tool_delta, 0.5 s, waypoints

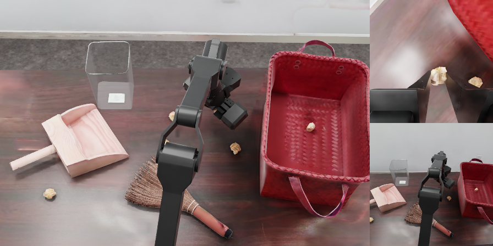R 93 1003 762, 22 94 24, 67 3 -74, 18. Camera 1074, 0 81 58, 100 0 0

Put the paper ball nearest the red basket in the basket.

R592609362511532542482
